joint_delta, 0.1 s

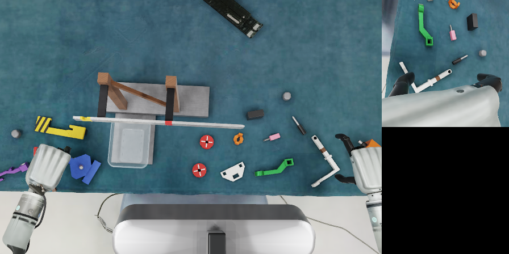R joints 8 -66 -1 -89 -89 81 -5, 327 -373 157, 31 43 -85, 92 8 38, 96, tips -1 75 134, -7 159 137, -14 82 80, -29 82 69, -48 84 66. L joints -16 -67 3 -95 87 71 44, 319 372 105, 18 3 -98, 91 -38 16, 29, tips -4 96 113, 14 120 137, 14 82 75, 29 81 63, 47 85 58. Camera 218 13 1135, 19 0 -98, 0 -100 0

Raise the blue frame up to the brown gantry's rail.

L471482496471445455646497t500500500i500500500
